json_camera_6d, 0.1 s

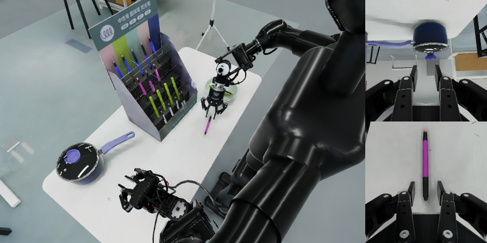R 148 -30 1009, -14 82 56, -94 -29 19, 38. L -193 206 644, -76 -10 65, -52 69 -50, 30. Camera 860, 0 -55 -84
{"right": {"position": [0.148, -0.030, 1.009], "rotation": [-0.315, 0.495, -0.810, -0.939, -0.289, 0.188], "gripper": 0.038}, "left": {"position": [-0.193, 0.206, 0.644], "rotation": [0.399, 0.717, 0.572, -0.520, 0.690, -0.503], "gripper": 0.030}}

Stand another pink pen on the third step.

{"right": {"position": [0.149, -0.027, 1.013], "rotation": [-0.315, 0.495, -0.810, -0.938, -0.290, 0.188], "gripper": 0.038}, "left": {"position": [-0.193, 0.206, 0.644], "rotation": [0.399, 0.717, 0.572, -0.520, 0.691, -0.503], "gripper": 0.030}}
